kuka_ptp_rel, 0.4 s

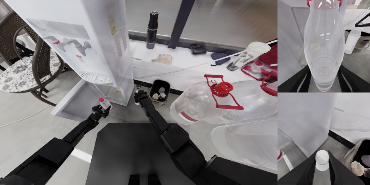R joints -3 -4 31 -79 1 -8 25, 539 39 276, 79 34 -52, 39 -92 0, 30. L joints -6 -32 -22 59 20 -19 37, 451 299 206, 88 -44 -17, -45 -89 1, 60. Torso joints 293. Base. Camera 218 24 833, 50 1 -87, 0 -100 0

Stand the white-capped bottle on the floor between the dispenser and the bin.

R: PTP_REL {A1 0.06, A2 0.27, A3 0.08, A4 -1.68, A5 0.03, A6 -0.03, A7 1.54}
R: GRIP(0.0)
L: PTP_REL {A1 -0.93, A2 -1.10, A3 -0.50, A4 2.55, A5 1.58, A6 0.88, A7 -1.23}
L: GRIP(20.1)
SET_torso({t1 6.0})
